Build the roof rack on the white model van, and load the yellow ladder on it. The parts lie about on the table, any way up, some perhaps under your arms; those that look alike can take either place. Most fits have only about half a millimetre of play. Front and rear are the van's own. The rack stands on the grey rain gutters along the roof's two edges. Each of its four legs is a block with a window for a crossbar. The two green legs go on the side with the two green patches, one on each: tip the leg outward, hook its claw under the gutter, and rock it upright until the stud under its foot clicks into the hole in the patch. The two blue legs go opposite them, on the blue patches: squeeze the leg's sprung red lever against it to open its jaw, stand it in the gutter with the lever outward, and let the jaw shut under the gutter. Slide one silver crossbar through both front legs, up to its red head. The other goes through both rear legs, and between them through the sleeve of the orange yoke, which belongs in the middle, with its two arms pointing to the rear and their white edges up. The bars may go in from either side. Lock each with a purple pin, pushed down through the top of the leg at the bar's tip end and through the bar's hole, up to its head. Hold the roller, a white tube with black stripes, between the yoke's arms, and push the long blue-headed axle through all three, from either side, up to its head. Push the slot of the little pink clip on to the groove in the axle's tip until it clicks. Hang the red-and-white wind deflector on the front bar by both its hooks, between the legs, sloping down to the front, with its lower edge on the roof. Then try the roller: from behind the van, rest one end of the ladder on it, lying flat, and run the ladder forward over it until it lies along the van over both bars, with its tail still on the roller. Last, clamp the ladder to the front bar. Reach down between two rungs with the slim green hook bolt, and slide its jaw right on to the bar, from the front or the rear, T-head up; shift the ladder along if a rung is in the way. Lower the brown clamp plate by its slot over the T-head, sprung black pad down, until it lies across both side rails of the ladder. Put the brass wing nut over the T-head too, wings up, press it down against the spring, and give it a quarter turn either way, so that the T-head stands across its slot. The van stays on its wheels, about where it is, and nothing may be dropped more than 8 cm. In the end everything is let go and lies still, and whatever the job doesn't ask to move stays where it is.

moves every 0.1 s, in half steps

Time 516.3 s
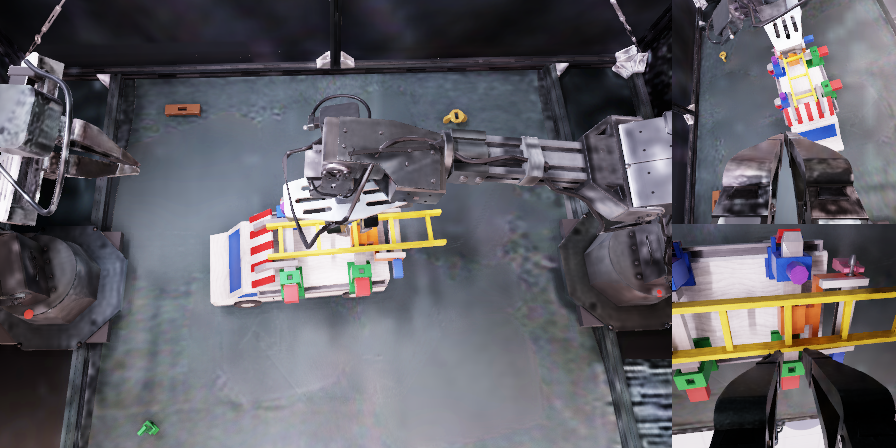C571 R510658304512599504599487508012 L451616307571570507512478597000

hold
hold
hold
hold
hold
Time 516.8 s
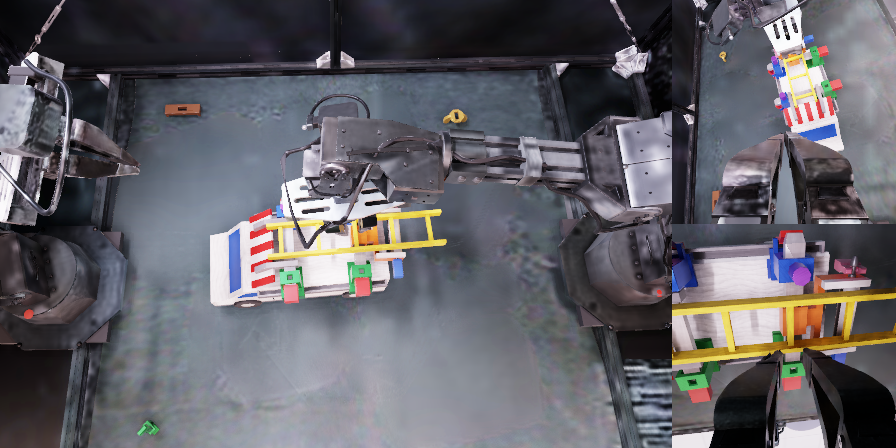C571 R509658304512599504599488508012 L451616307571570507512478597000

R500500500500500500540 L498484493497498503525
R500500500500500500540 L497468487494496507525
R493476496498504501540 L495486470493490511517
R487454493493508504523 L492514459490484514500
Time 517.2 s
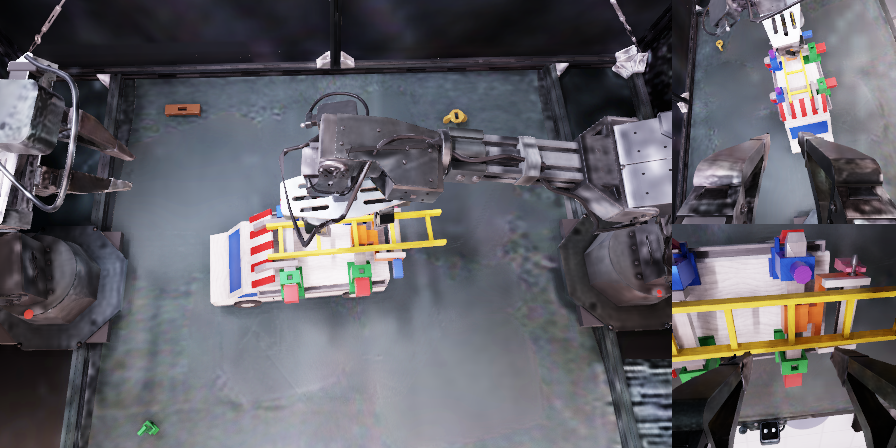C571 R509657304512599504599488508057 L450615305567574508508483598024

R470460487484518508511 L490536448491484518500
R455478481476528513500 L488550450490480522500
R452494478474530512500 L486560449490478524500
R452498476476528513500 L484562449492478525500
